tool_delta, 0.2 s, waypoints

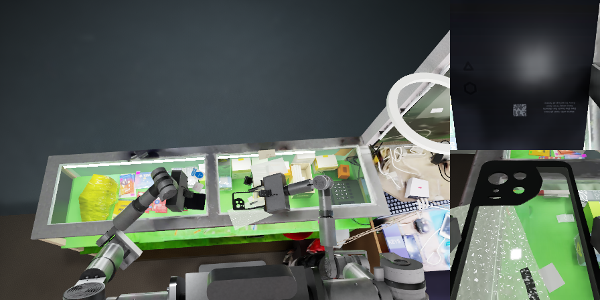R 107 1230 370, -82 57 -4, -6 -1 100, 74. L -180 1259 378, 20 98 -1, -9 0 -100, 73. Camera 1314, -1 90 44, 100 1 0

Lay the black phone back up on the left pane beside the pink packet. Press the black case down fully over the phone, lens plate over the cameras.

R530481542489501509494 L482501522499500502489
